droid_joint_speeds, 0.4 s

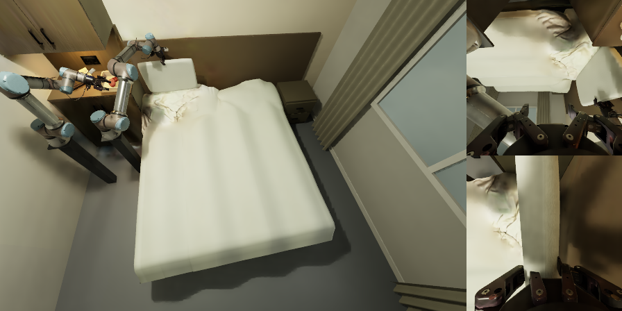R joints -113 -149 -34 -79 79 72, 747 -730 476, 4 -25 -97, 99 -8 7, 42. L joints -108 -90 -131 -25 31 63, 312 -277 603, -7 -88 -47, 100 -8 0, 88. Camera -1200 -976 1695, 49 -15 -86, -22 -97 4

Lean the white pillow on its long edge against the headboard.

[0.00, 0.00, 0.01, -0.01, 0.00, 0.00, 0.96, 0.00, 0.00, 0.00, 0.00, 0.00, 0.00, 0.00]
